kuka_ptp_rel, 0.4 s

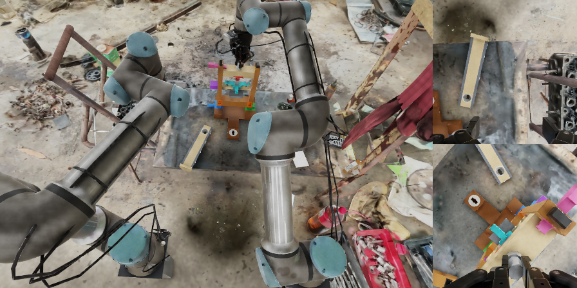R joints 101 -41 21 -70 -90 61, 747 -21 307, 0 0 -100, 76 65 0, 19. L joints 68 -100 105 -106 -86 -19, 489 270 305, 20 0 -98, 5 100 1, 81. Camera -135 47 1015, 54 1 -84, 6 -100 2

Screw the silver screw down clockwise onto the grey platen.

R: PTP_REL {A1 -0.01, A2 -0.55, A3 1.45, A4 -0.94, A5 0.08, A6 40.98}
R: GRIP(0.0)
